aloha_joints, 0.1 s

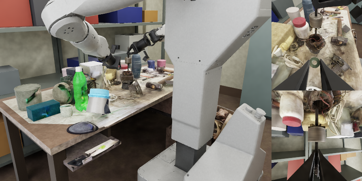R joints -53 -52 90 122 98 7 54, 523 -56 234, 80 27 -54, -31 95 2, 8. L joints 51 60 -87 -108 49 12 17, 485 73 167, 25 -78 -57, -95 -31 -1, 25. Camera -489 942 463, 65 -69 -32, -73 -69 0
[0.889, 1.042, -1.521, -1.891, 0.856, 0.201, 0.289, 0.28, -0.930, -0.901, 1.566, 2.125, 1.713, 0.119, 0.945, 0.09]

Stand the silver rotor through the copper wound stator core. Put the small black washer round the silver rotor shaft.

[0.888, 1.044, -1.520, -1.891, 0.855, 0.199, 0.282, 0.24, -0.920, -0.893, 1.575, 2.111, 1.722, 0.110, 0.940, 0.00]
